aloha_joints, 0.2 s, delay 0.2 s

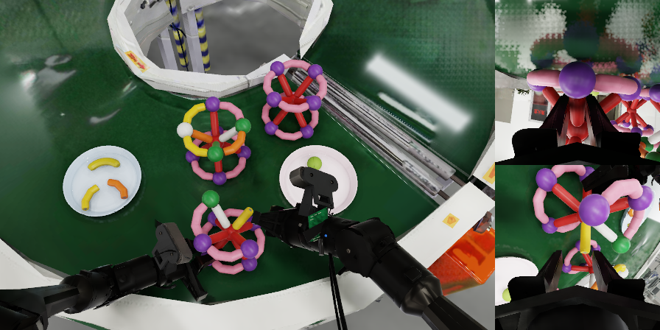R joints 30 76 -49 27 32 26, 272 -67 150, 41 51 -76, 7 81 58, 38. L joints -23 102 -23 52 -53 -21, 256 35 42, 39 -81 -43, 88 47 -9, 17. Camera 52 -24 838, 44 -2 -90, -6 -100 -1
[-0.408, 1.780, -0.398, 0.914, -0.930, -0.366, 0.20, 0.532, 1.333, -0.855, 0.464, 0.557, 0.452, 0.44]

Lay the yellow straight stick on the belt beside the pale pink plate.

[-0.408, 1.780, -0.398, 0.914, -0.930, -0.366, 0.00, 0.549, 1.343, -0.840, 0.509, 0.491, 0.471, 0.42]
